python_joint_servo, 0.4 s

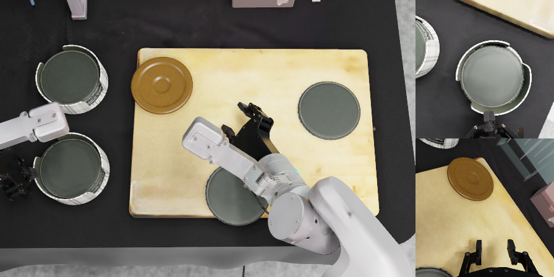R joints -5 63 -25 -116 15 25 5, 434 -225 62, 73 34 -60, 67 -54 51, 39. L joints -96 43 124 -112 -87 46 8, 340 108 44, 11 -24 -97, -90 -43 0, 0. Camera 157 -201 873, 29 3 -96, 3 -100 -2
right.servo_j([-0.088, 1.106, -0.444, -2.024, 0.267, 0.435, 0.085])
right.gripper.move(0.039)
left.servo_j([-1.676, 0.744, 2.156, -1.950, -1.527, 0.798, 0.138])
left.gripper.move(0.000)

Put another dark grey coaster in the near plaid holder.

right.servo_j([-0.084, 1.016, -0.308, -1.961, 0.476, 0.595, 0.045])
right.gripper.move(0.040)
